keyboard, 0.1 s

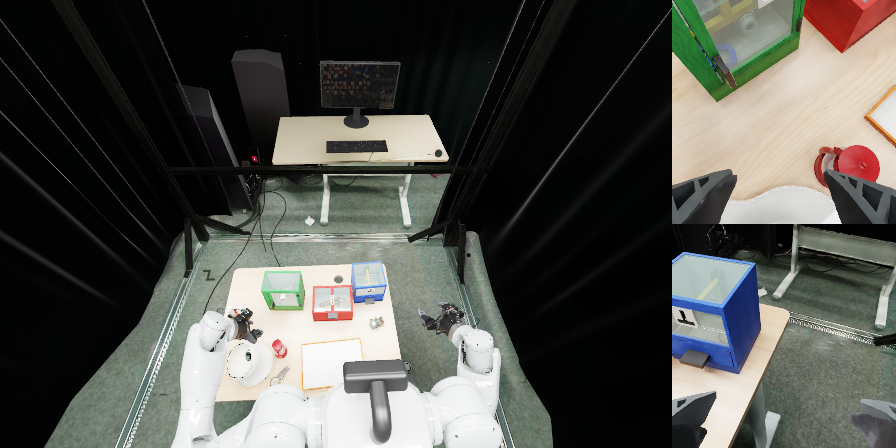R 352 1032 430, -27 57 77, 94 0 33, 79. L -320 1076 377, 30 89 36, 79 -1 -62, 50. Camera 1274, -1 77 64, 100 1 0

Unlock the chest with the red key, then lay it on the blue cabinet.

L> r5 w12 k1 e1 j1
